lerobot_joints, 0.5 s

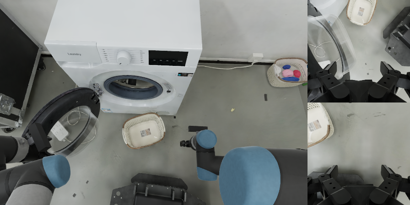R joints -179 -39 126 -177 -90 1, 451 -110 400, 0 0 -100, 0 -100 0, 85. L joints -160 -86 127 -133 -98 72, 378 491 696, 7 -12 -99, -80 -61 1, 85. Camera 347 101 1374, 34 2 -94, 5 -100 0
{"right_j1.pos": -179.1, "right_j2.pos": -38.9, "right_j3.pos": 125.8, "right_j4.pos": -176.9, "right_j5.pos": -90.0, "right_j6.pos": 1.0, "right_grip.pos": 99, "left_j1.pos": -160.4, "left_j2.pos": -85.7, "left_j3.pos": 126.5, "left_j4.pos": -132.7, "left_j5.pos": -97.6, "left_j6.pos": 72.0, "left_grip.pos": 100}

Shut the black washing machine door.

{"right_j1.pos": -179.1, "right_j2.pos": -39.0, "right_j3.pos": 125.8, "right_j4.pos": -176.8, "right_j5.pos": -90.0, "right_j6.pos": 1.0, "right_grip.pos": 100, "left_j1.pos": -147.7, "left_j2.pos": -68.6, "left_j3.pos": 93.9, "left_j4.pos": -107.9, "left_j5.pos": -107.5, "left_j6.pos": 111.1, "left_grip.pos": 100}
